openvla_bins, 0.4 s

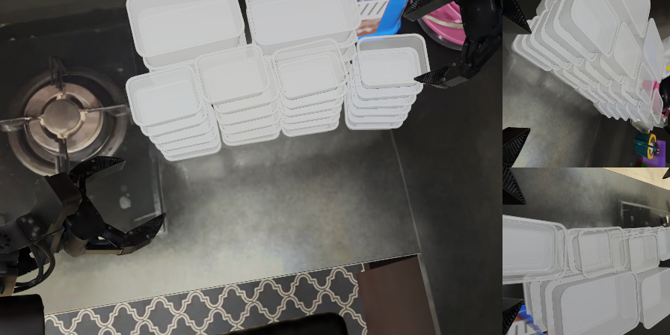R 244 -182 852, -64 24 73, -7 -97 25, 103. L -160 31 847, 65 -34 68, 61 76 -21, 103. Camera 1023, 0 -25 -97

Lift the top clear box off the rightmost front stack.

129 130 138 128 128 128 255 128 128 128 128 128 128 255
